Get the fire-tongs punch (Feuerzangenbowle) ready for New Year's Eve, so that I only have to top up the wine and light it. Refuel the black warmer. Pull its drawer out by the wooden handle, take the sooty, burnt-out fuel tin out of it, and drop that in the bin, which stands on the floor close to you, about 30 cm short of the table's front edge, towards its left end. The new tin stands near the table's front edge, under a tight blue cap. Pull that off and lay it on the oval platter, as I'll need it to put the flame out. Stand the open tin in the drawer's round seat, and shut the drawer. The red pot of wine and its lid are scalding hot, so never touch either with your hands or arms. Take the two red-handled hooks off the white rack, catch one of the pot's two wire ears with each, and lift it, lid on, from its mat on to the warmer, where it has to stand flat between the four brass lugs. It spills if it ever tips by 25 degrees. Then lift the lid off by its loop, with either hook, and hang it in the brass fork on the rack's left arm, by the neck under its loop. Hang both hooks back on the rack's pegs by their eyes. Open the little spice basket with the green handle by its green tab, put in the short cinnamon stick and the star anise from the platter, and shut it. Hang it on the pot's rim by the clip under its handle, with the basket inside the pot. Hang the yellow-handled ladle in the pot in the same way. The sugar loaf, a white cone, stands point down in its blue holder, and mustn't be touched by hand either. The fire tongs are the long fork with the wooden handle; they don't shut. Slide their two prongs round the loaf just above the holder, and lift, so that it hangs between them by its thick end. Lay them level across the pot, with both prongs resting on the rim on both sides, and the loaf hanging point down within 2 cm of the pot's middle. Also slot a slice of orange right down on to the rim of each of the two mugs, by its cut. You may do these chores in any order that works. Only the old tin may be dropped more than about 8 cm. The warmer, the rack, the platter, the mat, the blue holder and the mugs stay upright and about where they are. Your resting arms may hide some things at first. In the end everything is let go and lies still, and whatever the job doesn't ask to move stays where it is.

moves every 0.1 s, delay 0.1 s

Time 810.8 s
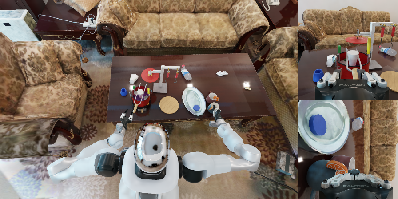C561 R649823412504535593502406535000e637727280 L463789384525528593597498475039e371747264

R499502500
R498502499
R498502499
R498502500
R498502500
hold
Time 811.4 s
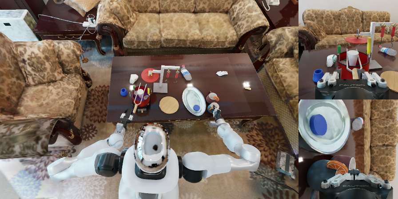C561 R648823412504536593502407536000e637727280 L463789384525528593597498475039e371747264

hold
hold
R501503500
R501506499
R500507499
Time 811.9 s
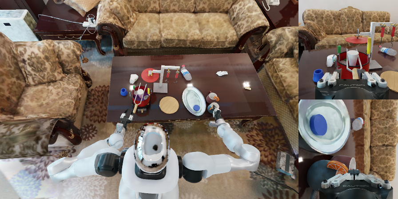C561 R648824412504535593502406535000e637728280 L463789384525528593597498475039e371747264

R499507498
R499506498
R500506498
R500506498
